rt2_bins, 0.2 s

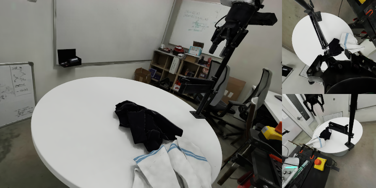R 446 -179 380, 8 5 -100, -70 71 -2, 62. Camera 376 449 387, 43 -80 -41, -79 -56 26

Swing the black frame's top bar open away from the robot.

0 136 121 117 125 130 136 65
